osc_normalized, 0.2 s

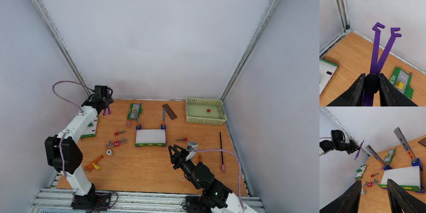R 203 -120 274, 81 58 -8, 40 -66 -63, 37. L 532 316 242, 73 29 -61, 48 -86 17, 21. Camera -51 -64 895, 63 2 -77, 3 -100 0

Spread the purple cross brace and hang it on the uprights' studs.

[0.001, -0.001, 0.001, 0.002, -0.002, 0.009, 0.18, -0.089, -0.266, 0.224, 0.020, -0.204, -0.168, 1.00]
